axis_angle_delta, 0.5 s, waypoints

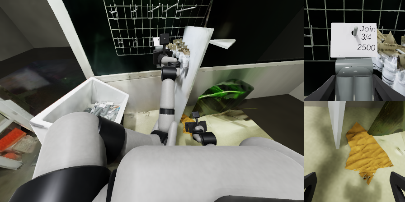R 419 -249 313, 73 -14 -66, -1 -98 20, 89. L 654 16 742, 99 15 9, 14 -99 3, 42. Base. Camera 63 61 918, 70 0 -71, 0 -100 0

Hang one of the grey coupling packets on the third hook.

right position: 0.0 0.0 0.0
left position: 3.6 0.8 -2.8; rotation: 0.17 -0.98 0.02 18.6; gripper: 3.9
base: 0.0 0.0 0.0
